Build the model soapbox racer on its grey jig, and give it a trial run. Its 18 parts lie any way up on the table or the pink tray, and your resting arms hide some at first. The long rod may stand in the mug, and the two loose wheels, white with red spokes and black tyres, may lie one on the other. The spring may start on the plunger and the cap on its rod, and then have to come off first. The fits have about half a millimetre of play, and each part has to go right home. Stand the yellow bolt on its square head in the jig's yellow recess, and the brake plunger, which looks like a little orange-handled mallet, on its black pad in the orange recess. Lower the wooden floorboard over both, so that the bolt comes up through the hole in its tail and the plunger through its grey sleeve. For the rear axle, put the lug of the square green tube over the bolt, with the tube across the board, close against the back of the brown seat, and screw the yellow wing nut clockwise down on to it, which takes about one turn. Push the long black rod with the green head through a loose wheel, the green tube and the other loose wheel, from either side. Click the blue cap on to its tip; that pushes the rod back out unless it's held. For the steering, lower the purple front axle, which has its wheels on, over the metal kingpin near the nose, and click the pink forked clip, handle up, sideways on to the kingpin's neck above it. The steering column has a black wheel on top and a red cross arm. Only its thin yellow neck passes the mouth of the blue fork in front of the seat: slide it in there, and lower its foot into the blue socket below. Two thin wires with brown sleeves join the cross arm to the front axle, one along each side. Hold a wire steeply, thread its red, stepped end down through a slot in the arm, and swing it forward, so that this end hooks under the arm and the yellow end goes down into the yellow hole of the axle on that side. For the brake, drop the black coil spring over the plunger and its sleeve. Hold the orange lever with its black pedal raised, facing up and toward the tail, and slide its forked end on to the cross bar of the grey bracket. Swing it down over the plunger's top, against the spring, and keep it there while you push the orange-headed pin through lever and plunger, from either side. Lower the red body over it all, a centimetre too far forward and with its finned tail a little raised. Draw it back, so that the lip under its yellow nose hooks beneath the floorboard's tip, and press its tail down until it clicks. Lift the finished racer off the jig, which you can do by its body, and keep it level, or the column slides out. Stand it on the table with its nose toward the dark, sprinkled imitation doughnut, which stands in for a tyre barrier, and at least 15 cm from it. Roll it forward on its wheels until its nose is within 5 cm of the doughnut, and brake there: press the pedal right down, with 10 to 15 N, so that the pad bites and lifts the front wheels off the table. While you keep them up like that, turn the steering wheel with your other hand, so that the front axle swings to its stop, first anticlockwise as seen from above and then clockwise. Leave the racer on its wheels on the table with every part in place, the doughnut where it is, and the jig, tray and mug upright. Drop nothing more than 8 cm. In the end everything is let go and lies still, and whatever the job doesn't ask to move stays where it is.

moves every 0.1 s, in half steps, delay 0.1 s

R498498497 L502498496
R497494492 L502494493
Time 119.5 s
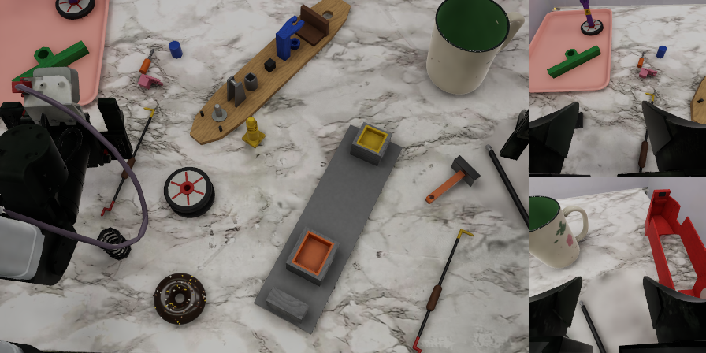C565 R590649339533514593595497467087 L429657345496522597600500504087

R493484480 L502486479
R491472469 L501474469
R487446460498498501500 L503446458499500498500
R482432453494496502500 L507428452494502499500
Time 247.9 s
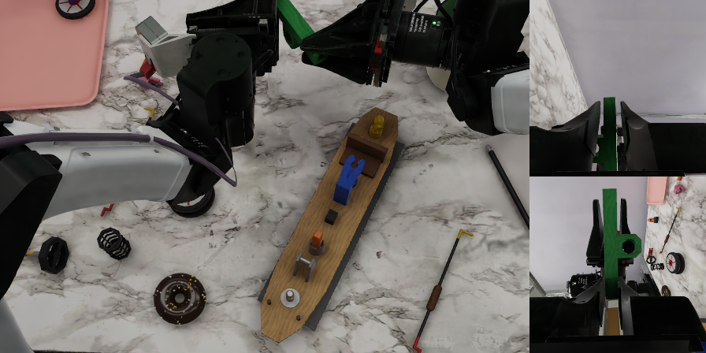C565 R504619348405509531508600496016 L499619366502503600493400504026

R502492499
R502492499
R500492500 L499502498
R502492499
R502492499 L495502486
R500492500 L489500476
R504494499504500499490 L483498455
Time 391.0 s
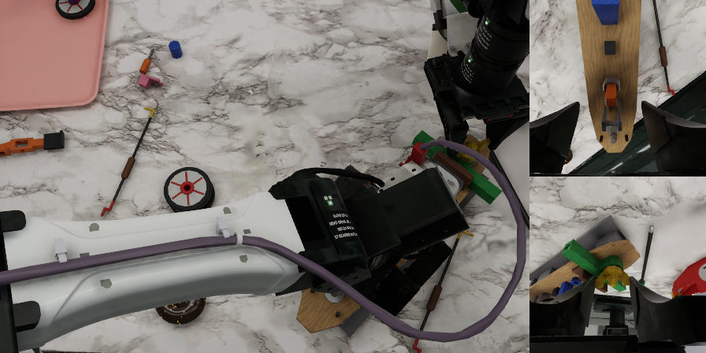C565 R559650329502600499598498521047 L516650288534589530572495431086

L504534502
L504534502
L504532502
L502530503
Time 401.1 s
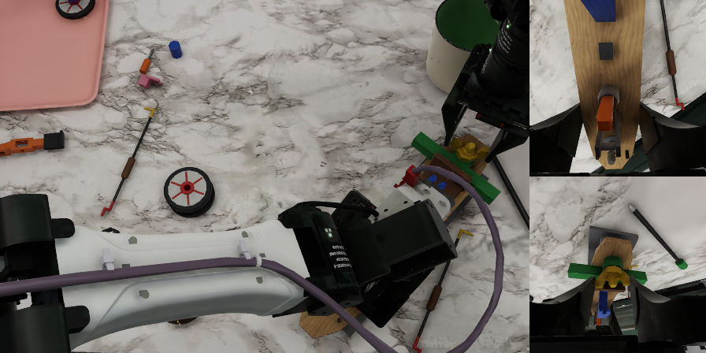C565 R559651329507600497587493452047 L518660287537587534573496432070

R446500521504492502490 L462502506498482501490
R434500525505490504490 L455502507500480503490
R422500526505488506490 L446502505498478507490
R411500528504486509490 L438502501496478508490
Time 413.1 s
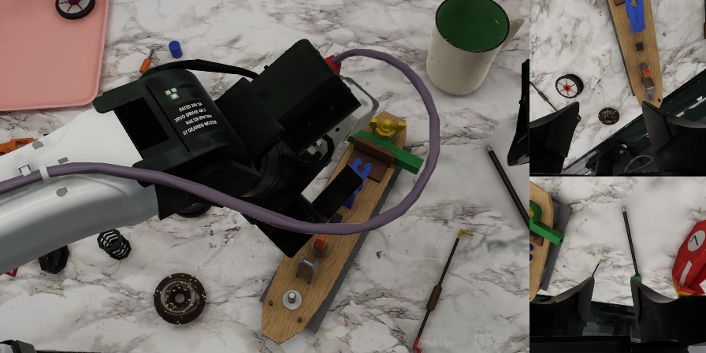C565 R574638319490593536600509505045 L489627302527591531567505426087

R524592525528462507480 L401524542477622552500
R504590535522470506485 L400532540474620552500
R499582541518480504500 L402534539473618551500
R498558544515488504500 L416556531475604544500
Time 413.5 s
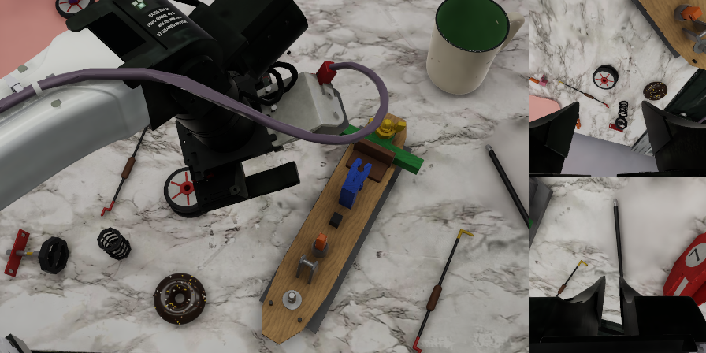C565 R579651316482589541597511520018 L473626316516598514522510403087

R500542543514492502500 L430576523477590535500
R499524536512494503500 L452608509479566526500
R499516528510496503500 L464636499482546519500
R497514522505496504500 L480638497487528512500
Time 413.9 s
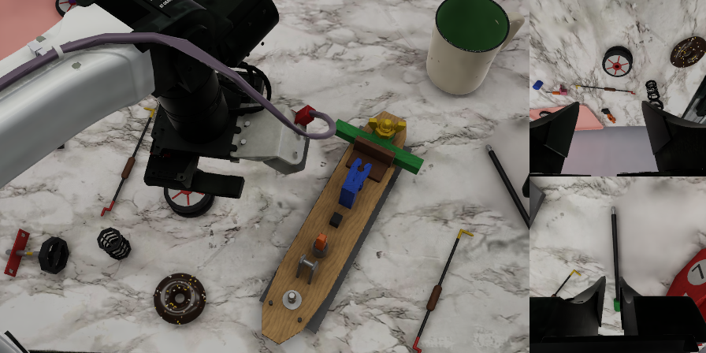C565 R579656319481588544597509523018 L464632323504600502483503402087

R496514518504496505500 L494626502492516506500
R496514515 L499592506497508502500
R496514515 L499568506
R497514512 L496548501
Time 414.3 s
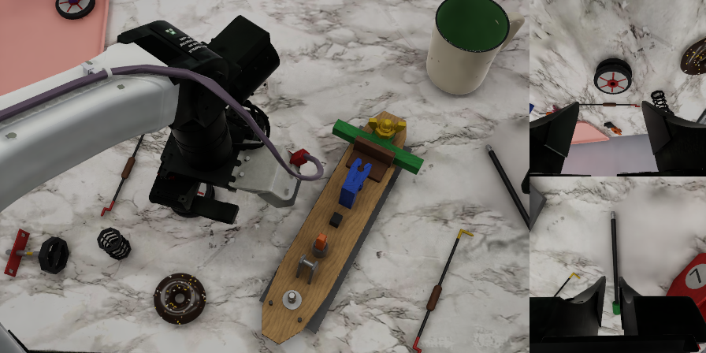C565 R579657320480587546597509524018 L463647324501600499475500403087

R498508507 L491538494495502504500
R498502504 L487534490492502506500
L484534485490502507500
L482534483490502507500
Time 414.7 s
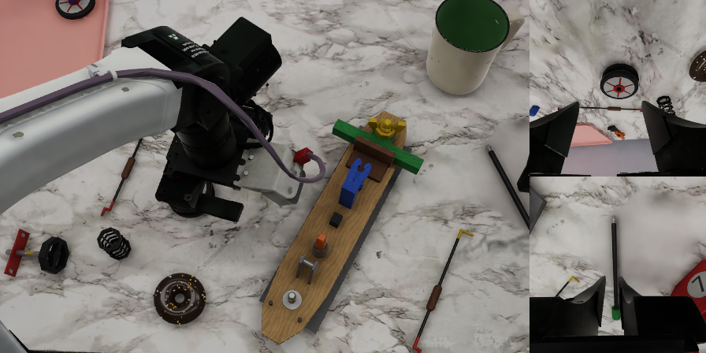C565 R579658321478586546596511525018 L464648325503600502474503403087

L482534483490502507500
L484530485490500507500
L488518491494500505500
L495506496
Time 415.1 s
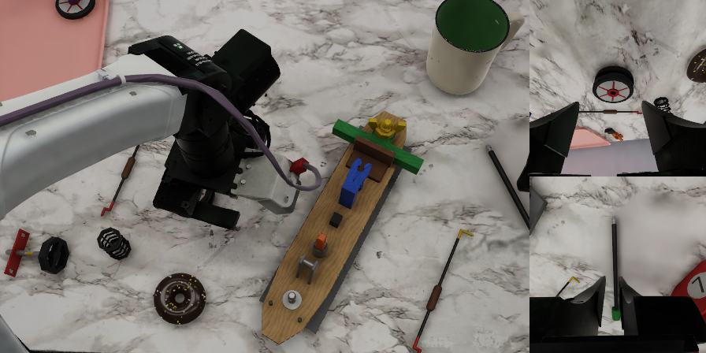C565 R579658321478586546596511526018 L463652324500600498474498404087

hold
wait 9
R497500500499500496500 L503496500
R494500499501500492500
R493500500502500483500 L503496500
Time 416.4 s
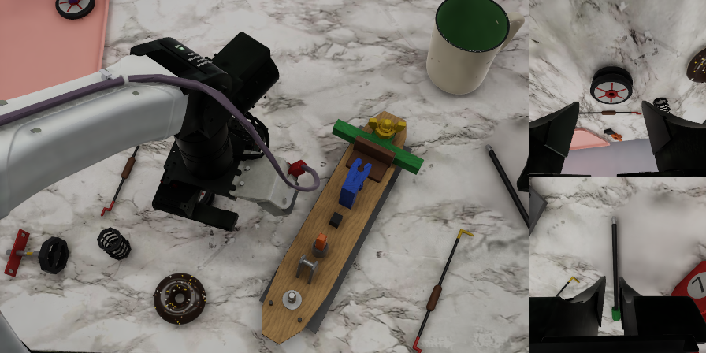C565 R579659321479586546596510525018 L462653323499600497474497404087

R491500502505500476500 L503496500
R492498509508500477500 L501496502
R496500515510502480500 L503496500
R503510518509506486500 L503498500
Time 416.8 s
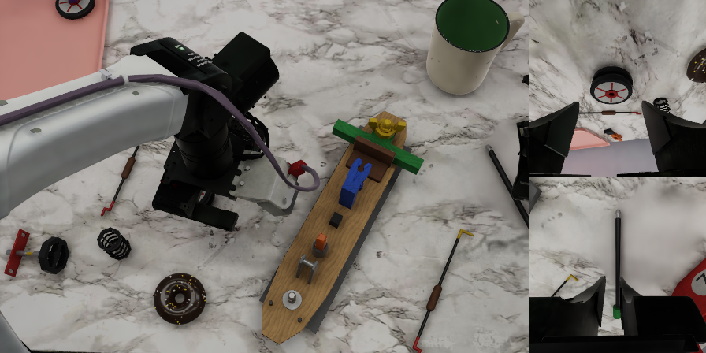C565 R577660319484588544596503528018 L462653323499600497474497404087

R504518519508506491500 L503498500
R502514519508504494500 L501498502
R500516520508504497500
R500520520506504498500
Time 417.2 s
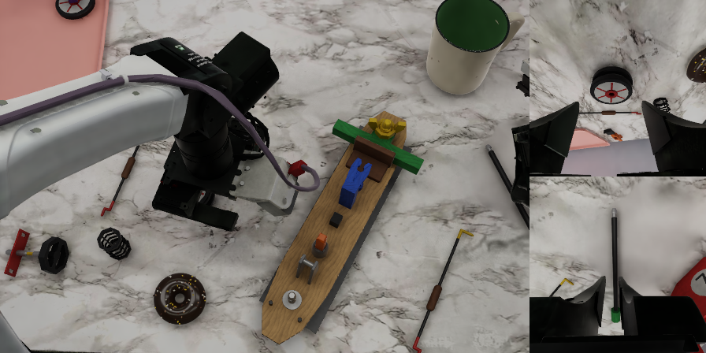C565 R578662319489588546596498527018 L462653323499600497474497404087

R498522517
R496522515
R498518517
R498516517
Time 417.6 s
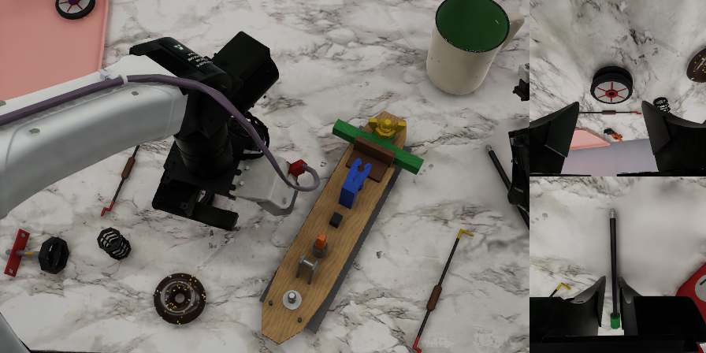C565 R578665320489588546596498527018 L462652323500600498474498404087

R498514517
R498512514
R498512514
R498510514
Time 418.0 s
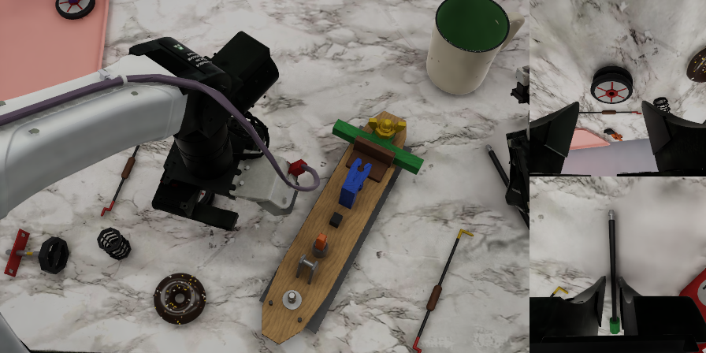C565 R578667320489588546596498526018 L462652323500600498474498404087

R497508512
R497506512
R497504512
R498504511
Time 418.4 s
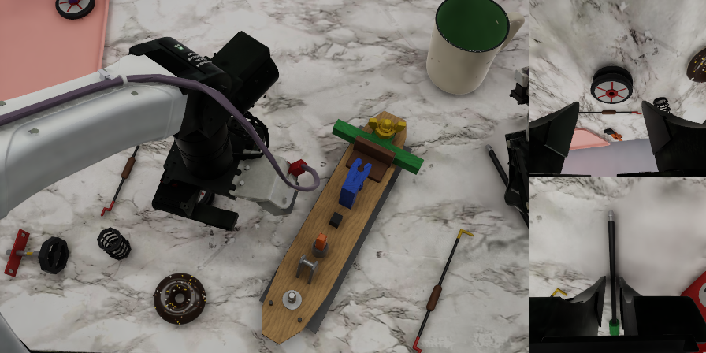C565 R578668320489588547596498526018 L462652323500600498474498404087

R498504511
R497504510
R498502507
R498498504
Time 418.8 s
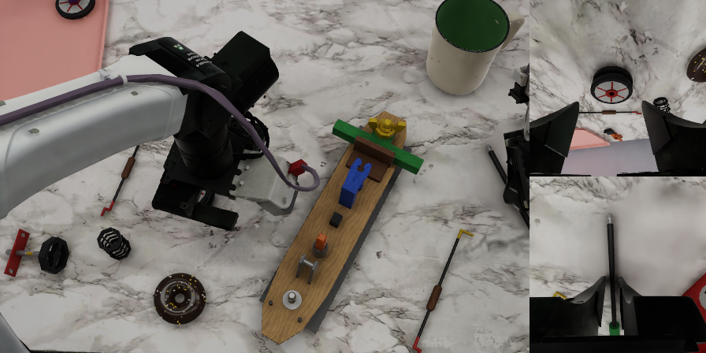C565 R578669321490588547597497526018 L462652323500600498474498404087

hold
hold
R500500500500498500482
R500500500500498500482
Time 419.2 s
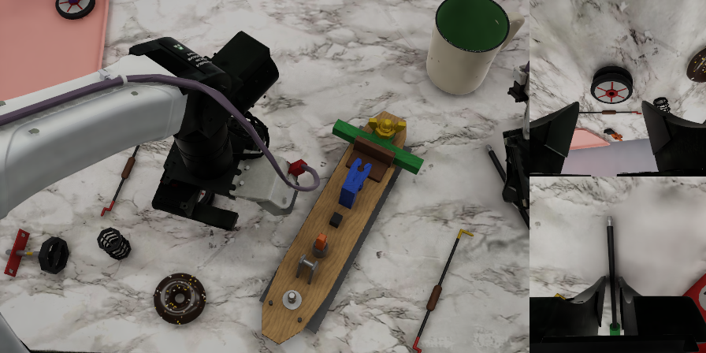C565 R578668322490587548597497525014 L462652323500600498474498404087

R500500500500498500489
R500500500500498500494
R500498500500498500494
R500500500500498500494
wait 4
R500492500 L498506501
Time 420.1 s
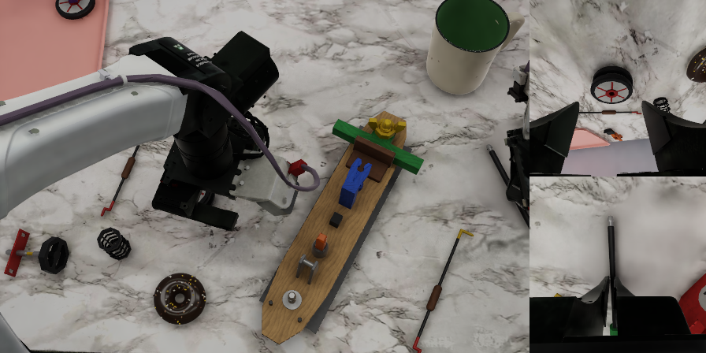C565 R578668322490587548597497525007 L462652323500600498474498404087

R497482500 L498512501500502500500
R499468498 L494524502
R498456501 L492530503500504500500
R498448501 L491532504
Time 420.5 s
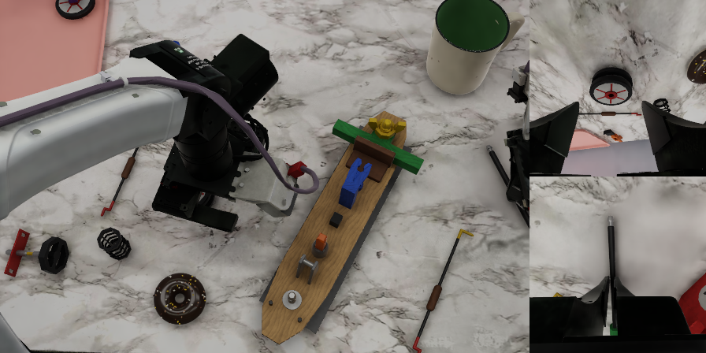C565 R578668321490588547597497526007 L462654323500600498474498404087

R499450508 L495524506
R500452510 L496524508
R499458508 L498526507500504500500
R499458508 L494530505
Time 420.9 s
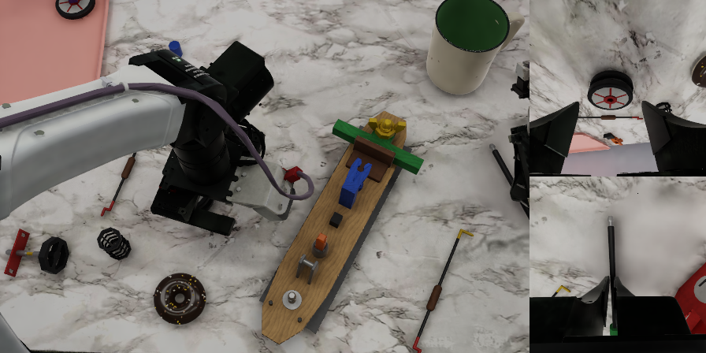C565 R578665320490588546597498526007 L461656323500600498473499404087

R500458513 L492530503
R501462514507500500494 L494530505
R499466516507500500493 L494530505
R500468513507500500494 L494530502
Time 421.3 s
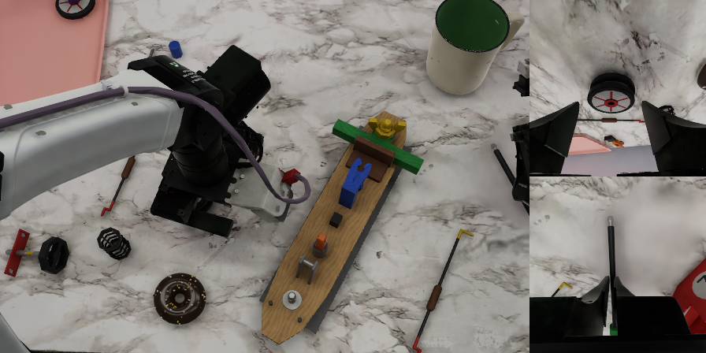C565 R578664320490589545597498526007 L461658324501600499472500404087

R499468516507500500494 L493530500496502505500
R499468516507500500494 L494526499496502505500
R499472516507500500493 L494524499496502505500
R499482508 L493524498495502506500
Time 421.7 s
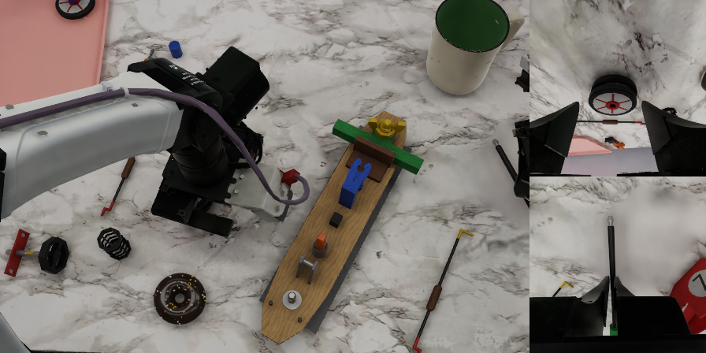C565 R578661321490588547597497526007 L461659324502600500472501404087

R497496500 L493522498495502506500
R499502496 L493520498494502505500
L494510499
L497502502
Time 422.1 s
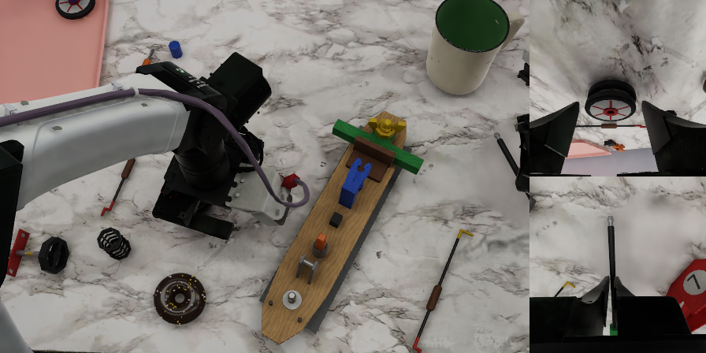C565 R578659322490587548596497526007 L460662324500600498472498404087

hold
hold
hold
L500498500502500499469
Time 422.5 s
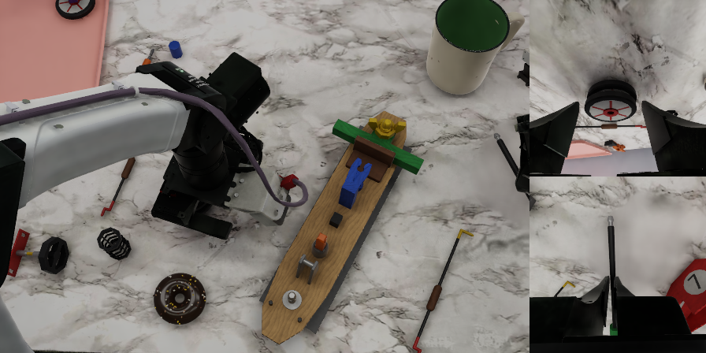C565 R578660322490587548596497526007 L460662324499600497471497404087

L501498502502500499469
L501498502502500499477
L500498500500500500489
L500498500500500500489
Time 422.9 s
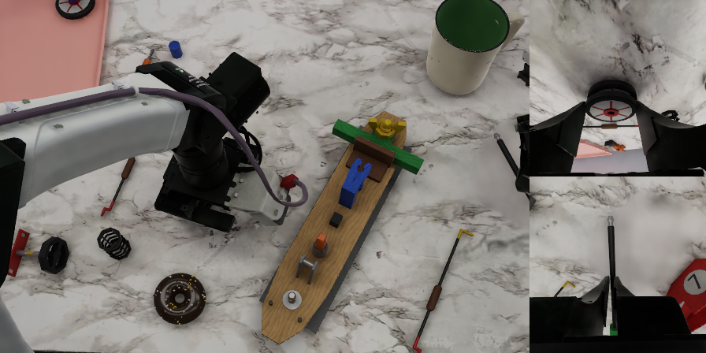C565 R578660322490587548596497526007 L460662324499600497471497404067

L500498500500500500489
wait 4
R497496502502496499493 L500492500
R494492502503492498494 L500484500
R482476503509480496493 L504468502502502499490
R469458506514466492493 L507452502503502498490
R449430509520444487493 L520436503506508488490
R435410507526428485493 L532422506510512480490
R423394508531412481493 L556418511515522464490
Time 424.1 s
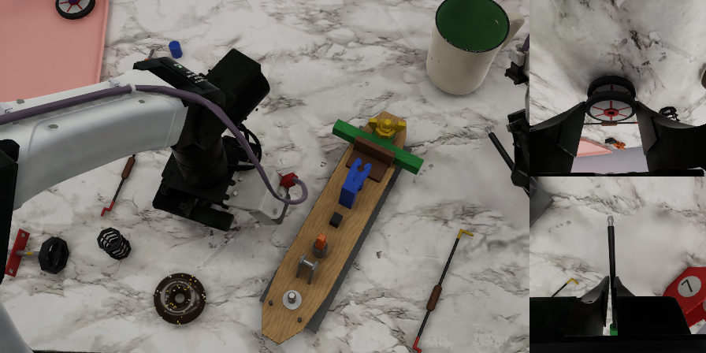C565 R574654323486584552591491540007 L460659324500600498470498405068

R418388504533402477493 L572420513519530453490
R420392500532402476494 L596422518523542438490
R422400496529402475494 L611424521527550427490
R437420493523416478494 L626426520530558417490
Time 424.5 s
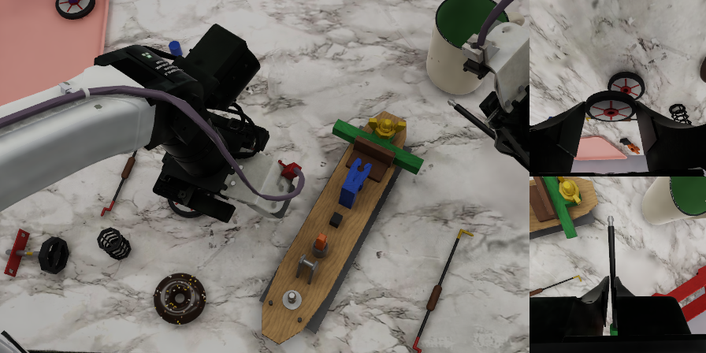C565 R562636327470576557565473571007 L467650326520598504459513409068

R444436489518428481494 L636422520531562411490
R460460487512448486494 L644416524534564406490
R470474487507462490494 L649406525538566401490
R482488489504474495494 L651400521538568398490
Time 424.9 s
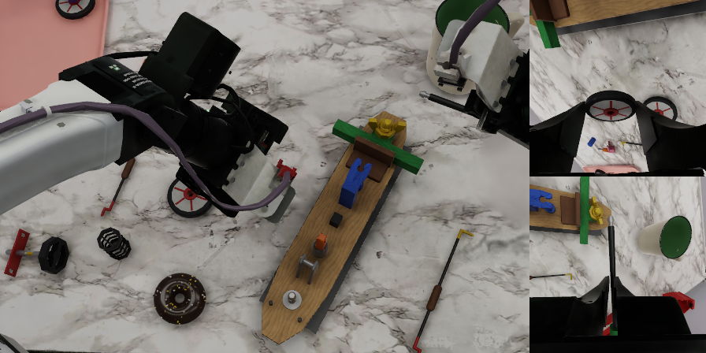C565 R555626328459574554538460583007 L482645330555583505448539424068

R488492491500484497494 L652390518542568396490
R490494493500488500494 L648390516541568399490
R491494494500492500494 L641400511538568401490
R490494497500492500494 L625410503534564412490
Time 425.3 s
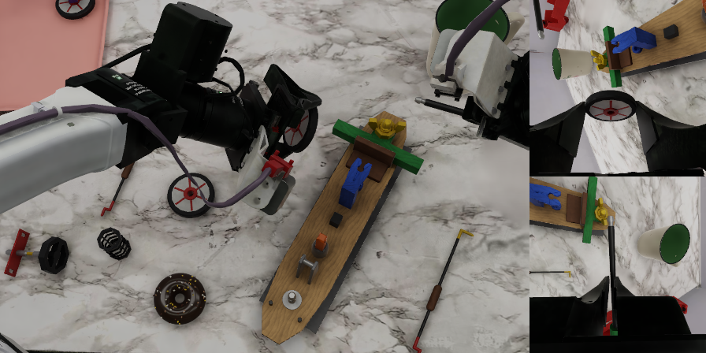C565 R554626327457574552532459585007 L502637336586551496455572447067

R490494497501494502494 L612410498533558417490
R490494497 L595408493530548430490
R492498496 L584408492527538442490
R495500496 L572416486522528456490
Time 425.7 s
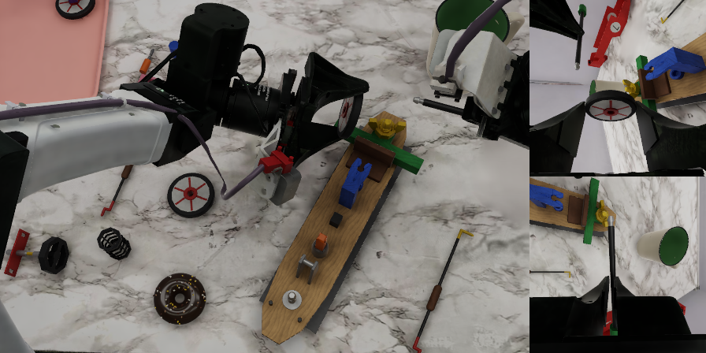C565 R554625327456574551530458586007 L518635339595523480471588463067

L564428482517522470490
L548446481512516479490
L538460487508510487490
L526472491503508490490
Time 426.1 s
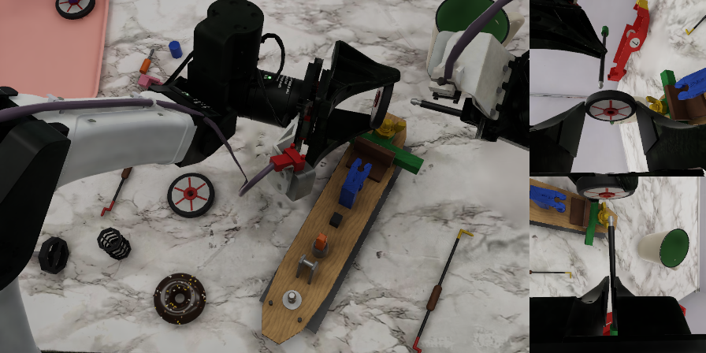C565 R553625327455574551529459586007 L526628338596512473480594472067

L520478493502506493490
L518480497502506493490
L516480495501504494490
L516480495501504494490
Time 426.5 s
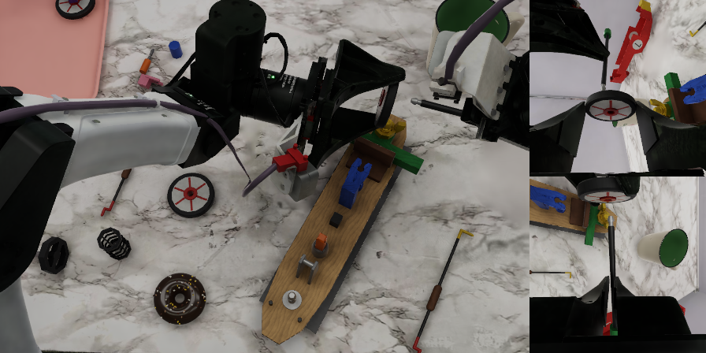C565 R553625327455574551529458586007 L527627338596511473481594473067

L516482495501504494490
L514484495502504496490
L509490496
L503496498
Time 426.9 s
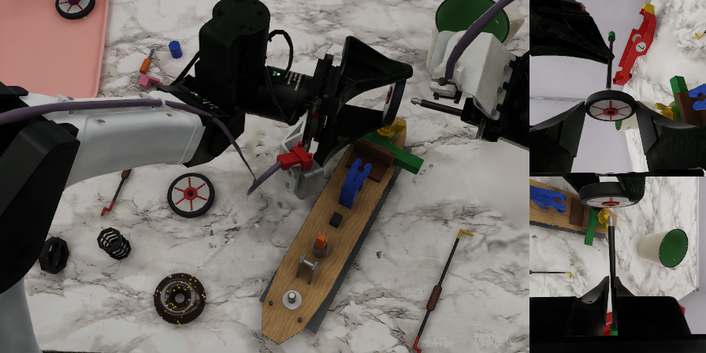C565 R553625327455574551529458586007 L529625338595509471483595473067

hold
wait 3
L501500502
L504500499
L506500498
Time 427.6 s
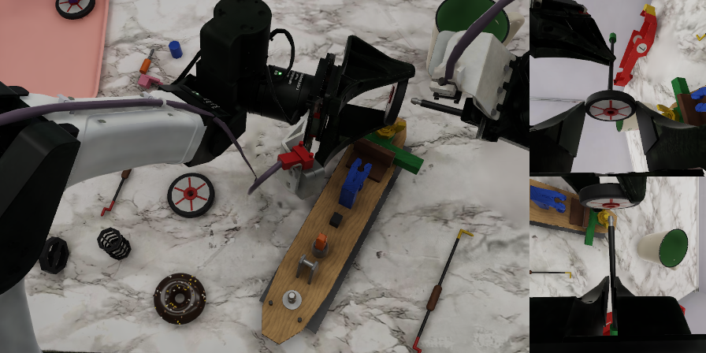C565 R553625327455574551529458586007 L529625338595509471483595474067

L508502494
L509502496500498503490
L506500498
L506500501
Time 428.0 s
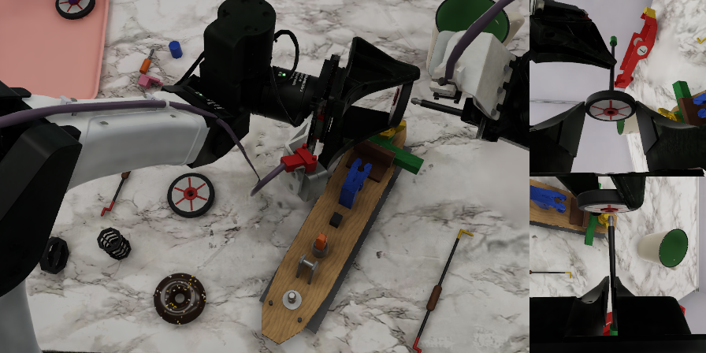C565 R553625327455574551529458586007 L530624336595509470483595474067

L501502504
L500502507
L500502507
L500502507
L499502508
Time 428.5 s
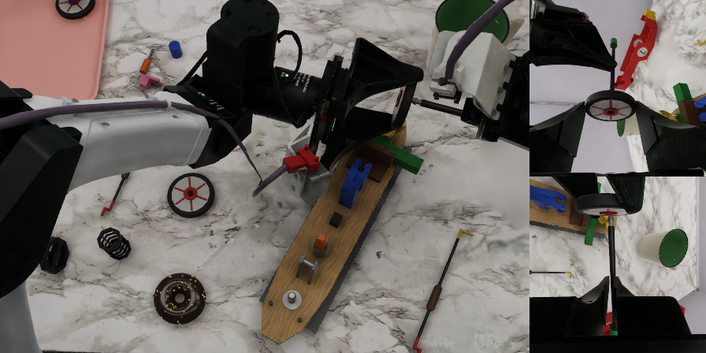C565 R553625327455574551529458586007 L531624336595509469483595474067

L499502506
L498500504
L500496503
L500494500
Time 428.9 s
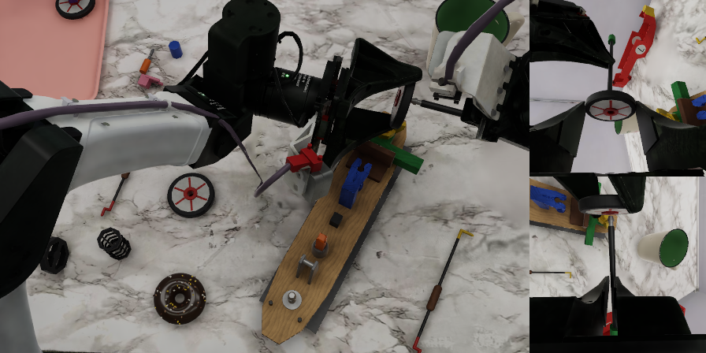C565 R553625327455574551529458586007 L531625337595510471482594472067

L499494498
L499492498
L499492498
L499492498
L499492498
L500492497
L499492496
L499490496
L499490496
L499490496
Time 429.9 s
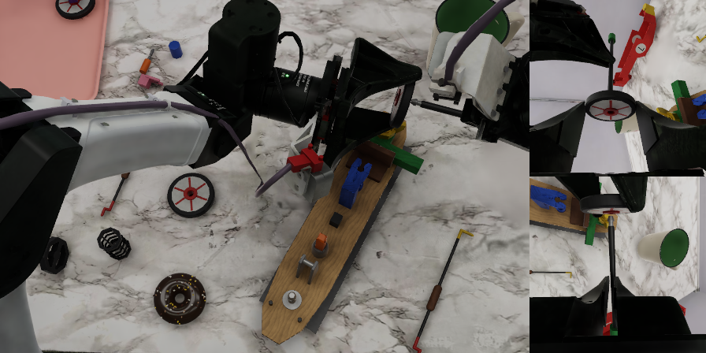C565 R553625326455574551529459586007 L531625337595510472482595473067

L499494496
L499498496
hold
hold
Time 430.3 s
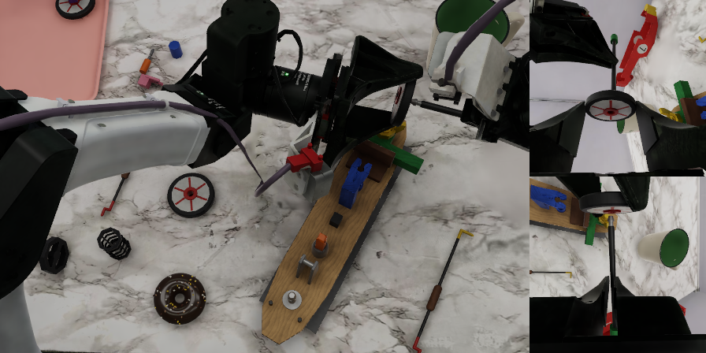C565 R553625326455574551529459586007 L531624336595510472482595474067

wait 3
L499504498
L499504498
L499504498
L499506498
L499506498
L498508501
L498508501
L498510501
L497512502
L497512502
L497514502
L497514502
L497514502
L497514502
L497514502
L497512502
L497512502
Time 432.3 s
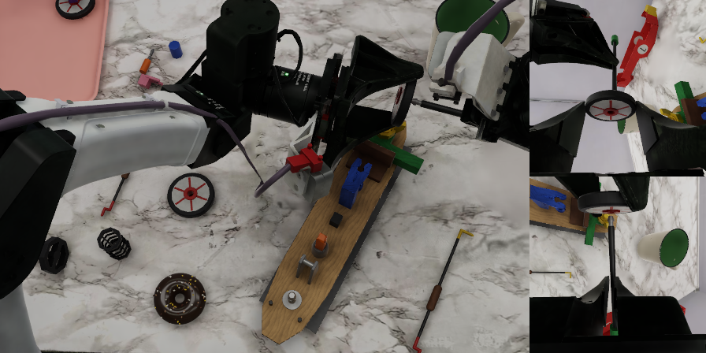C565 R553625327455574551529458586007 L531623336595510472483595474067

L498510501
L498508501
L501506502
L501506502
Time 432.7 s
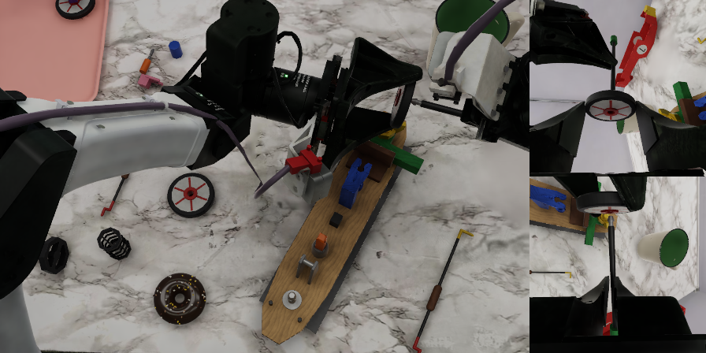C565 R553625327455574551529458586007 L530624336595510471482595474067

L501508502
L501508502
L501504502
hold
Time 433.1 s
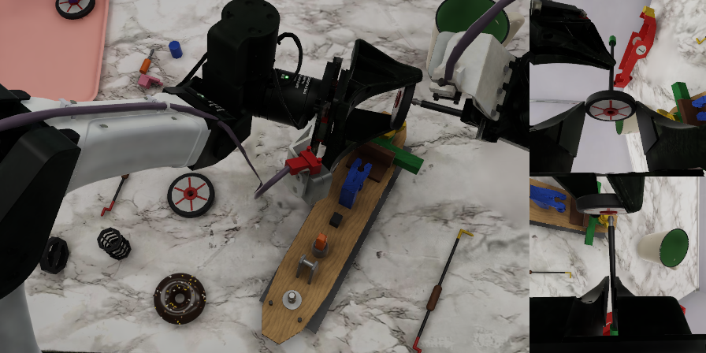C565 R553625327455574551529458586007 L531625336595510471482595473067

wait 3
L500496503
L502496503
L506496501
L508496501500502500490
L510496500
L513494500
L514492502502502499490
